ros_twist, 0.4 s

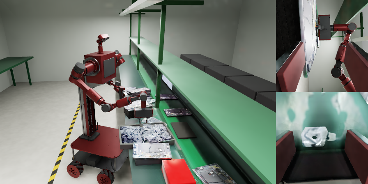R 534 -238 29, 0 1 -100, 89 46 0, 53. L 228 95 127, 76 -65 0, -3 -4 100, 41. Camera 1030 -1740 911, -32 88 -34, 94 34 0

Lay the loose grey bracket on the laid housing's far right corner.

right_twist: {linear: {x: -0.001, y: 0.001, z: -0.015}, angular: {x: 0.00, y: 0.00, z: 0.00}}
right_gripper: {position: 0.053}
left_twist: {linear: {x: 0.000, y: 0.000, z: 0.000}, angular: {x: 0.00, y: 0.00, z: 0.00}}
left_gripper: {position: 0.041}
